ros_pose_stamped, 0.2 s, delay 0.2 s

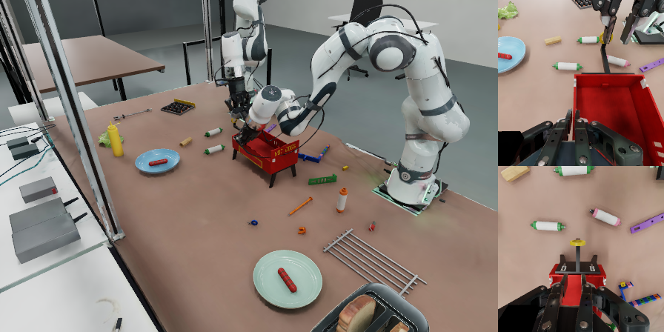R 304 -165 201, 0 19 -98, -100 5 1, 25. L 381 -51 126, -5 -55 -83, -100 5 3, 5. Camera 1126 908 806, -53 -65 -55, -78 63 0
right_pose: {position: {x: 0.3044, y: -0.1650, z: 0.2007}, orientation: {x: -0.687, y: 0.721, z: 0.067, w: 0.067}}
right_gripper: {position: 0.0246}
left_pose: {position: {x: 0.3806, y: -0.0508, z: 0.1262}, orientation: {x: 0.664, y: -0.689, z: 0.188, w: 0.221}}
left_gripper: {position: 0.0051}

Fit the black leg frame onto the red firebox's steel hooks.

right_pose: {position: {x: 0.3043, y: -0.1649, z: 0.2007}, orientation: {x: -0.686, y: 0.721, z: 0.067, w: 0.066}}
right_gripper: {position: 0.0241}
left_pose: {position: {x: 0.3833, y: -0.0580, z: 0.1213}, orientation: {x: 0.663, y: -0.689, z: 0.188, w: 0.225}}
left_gripper: {position: 0.0000}
